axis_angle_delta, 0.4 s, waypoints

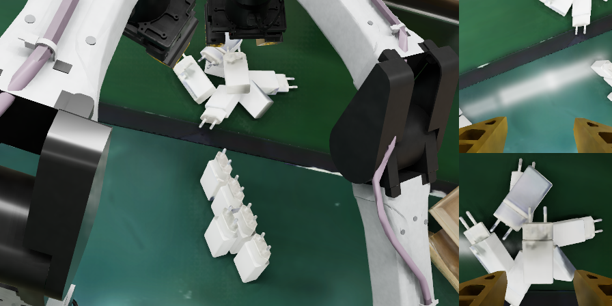R 464 21 120, 34 -16 -93, 15 -96 22, 48. L 295 160 239, 32 -9 -94, -36 -93 -3, 47. Camera -173 159 704, 58 -18 -79, 6 -96 27

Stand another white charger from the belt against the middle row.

right position: -0.2 -0.7 -1.4; rotation: -0.92 0.31 -0.23 2.2; gripper: 4.9
left position: 0.1 0.3 0.3; rotation: -0.48 0.00 0.88 1.6; gripper: 4.8
